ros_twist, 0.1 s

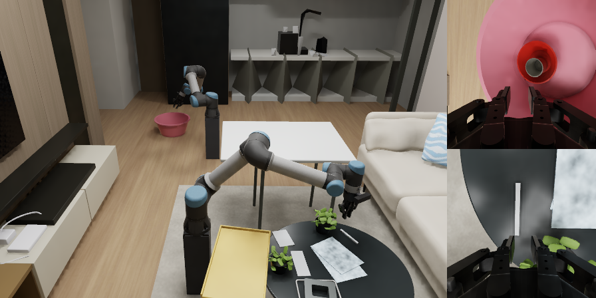R 782 -893 -469, -1 0 -100, -87 -50 0, 24. L -468 1482 -734, -49 -17 -86, 82 25 -52, 26. Camera 172 -2320 619, -2 89 -45, 100 2 0

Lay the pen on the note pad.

right_twist: {linear: {x: 0.040, y: -0.039, z: -0.124}, angular: {x: 0.00, y: 0.00, z: -0.03}}
right_gripper: {position: 0.024}
left_twist: {linear: {x: 0.000, y: 0.000, z: 0.000}, angular: {x: 0.00, y: 0.00, z: 0.00}}
left_gripper: {position: 0.026}
